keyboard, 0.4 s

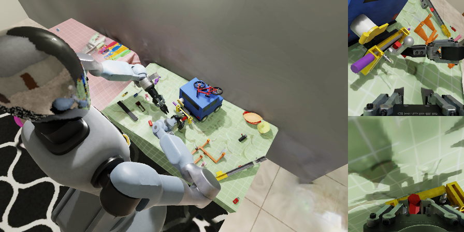R 61 1079 677, 40 67 62, -60 -32 73, 19. L -42 1055 715, 57 53 -62, -33 -55 -77, 27. Camera 1122, 0 84 55, 100 0 0

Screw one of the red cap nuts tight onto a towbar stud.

R> d1 f1 w1 i12 j10 x12 L> x1
